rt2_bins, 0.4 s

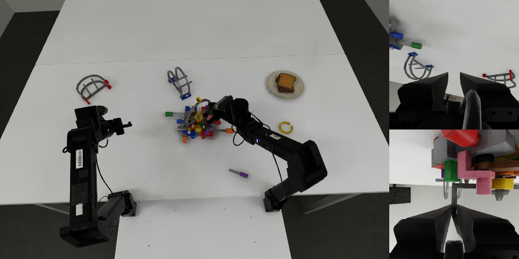R 396 -61 108, 72 61 -33, -65 76 0, 8. L 271 305 173, 64 -14 -76, -2 98 -20, 20. Camera -170 9 908, 49 0 -87, -3 -100 -2

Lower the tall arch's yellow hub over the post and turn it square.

0 136 135 130 128 128 170 255 128 128 128 128 128 128 196
